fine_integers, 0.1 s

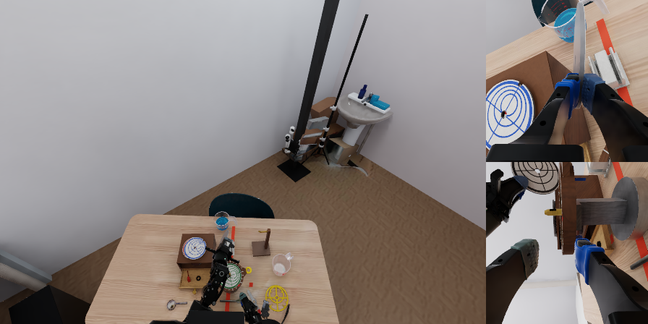R 184 -69 124, 85 52 -7, -6 -4 -100, 35. L 379 29 190, 81 8 -58, -21 -89 -41, 4. Camera -54 -70 1204, 71 1 -71, 2 -100 1
18442,-6864,12358,-14875,8290,-7727,3487,37879,2926,19045,-25138,5447,-12547,378

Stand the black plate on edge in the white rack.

18436,-6868,12330,-14885,8291,-7720,3564,39254,2601,18149,-26661,3835,-12190,0
